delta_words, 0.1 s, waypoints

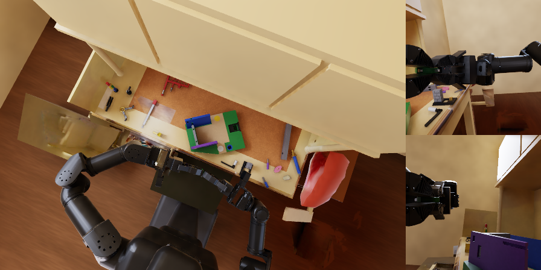R 17 971 -78, -82 -18 54, -11 98 17, 9. L -8 966 -64, 94 15 -31, -10 98 17, 8. Camera 1126, 0 99 12, 100 0 0

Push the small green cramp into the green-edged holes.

R right 0 tipaway 0 close 9 L right 0 tipaway 0 open 13
